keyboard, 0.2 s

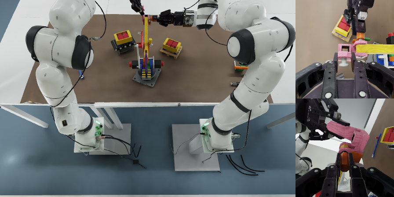R 27 687 828, -100 -6 -3, -6 95 29, 17. L -45 664 860, 48 87 -4, 1 -5 -100, 27. Camera 982, -2 91 42, 100 2 0

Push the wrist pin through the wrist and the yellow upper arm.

R> k6 e1 l1 x16 L> x27
